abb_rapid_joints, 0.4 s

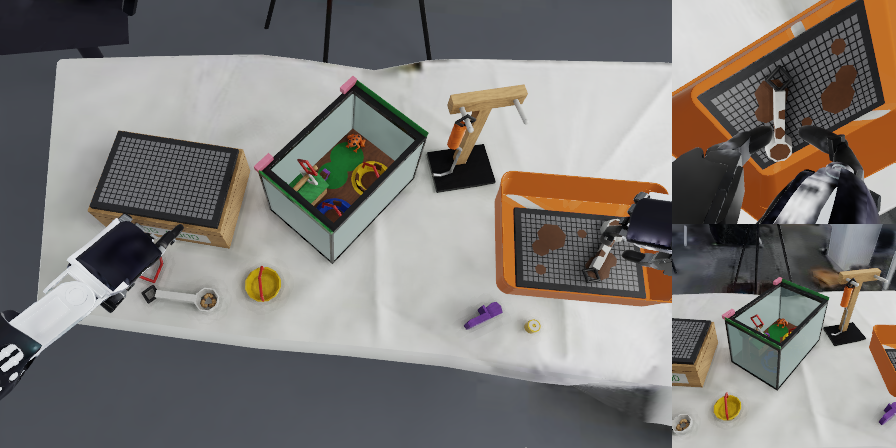R joints -61 -60 79 -46 58 -43 -22, 430 -395 67, 15 13 -98, 44 88 18, 24, tips 20 3 148, 13 50 146, 0 30 93, -13 21 91, -33 33 92. L joints -8 71 -25 -118 -58 11 -29, 341 260 87, 38 -23 -90, 64 -63 43, 84, tips 18 -25 147, 28 83 137, 28 31 78, 40 30 74, 52 31 72. Camera 143 -19 770, 37 5 -93, 12 -99 0
T_ROB_R: MoveAbsJ [-61.2,-59.7,78.6,-46.4,57.7,-43.0,-22.5], vmax, fine, tool0;
T_ROB_R: g_MoveTo 23.9;
T_ROB_R: Set_thumb [20.2,3.0,147.7];
T_ROB_R: Set_index [12.6,49.8,145.8];
T_ROB_R: Set_middle [-0.2,29.8,92.7];
T_ROB_R: Set_ring [-13.2,20.6,91.1];
T_ROB_R: Set_little [-33.4,32.7,92.3];
T_ROB_L: MoveAbsJ [-7.8,70.8,-24.6,-118.0,-57.9,10.9,-28.6], vmax, fine, tool0;
T_ROB_L: g_MoveTo 84.2;
T_ROB_L: Set_thumb [17.7,-24.5,147.3];
T_ROB_L: Set_index [27.9,82.8,136.6];
T_ROB_L: Set_middle [28.1,31.4,78.4];
T_ROB_L: Set_ring [39.8,30.2,74.4];
T_ROB_L: Set_little [51.6,31.5,72.3];

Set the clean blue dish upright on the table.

T_ROB_R: MoveAbsJ [-61.5,-59.8,80.0,-46.4,56.9,-42.6,-22.9], vmax, fine, tool0;
T_ROB_R: g_MoveTo 30.0;
T_ROB_R: Set_thumb [20.2,3.1,147.7];
T_ROB_R: Set_index [12.6,49.7,145.8];
T_ROB_L: MoveAbsJ [-8.3,72.9,-28.8,-118.4,-66.8,11.5,-29.9], vmax, fine, tool0;
T_ROB_L: g_MoveTo 76.4;
T_ROB_L: Set_thumb [18.1,-20.8,148.0];
T_ROB_L: Set_index [28.2,80.4,137.2];
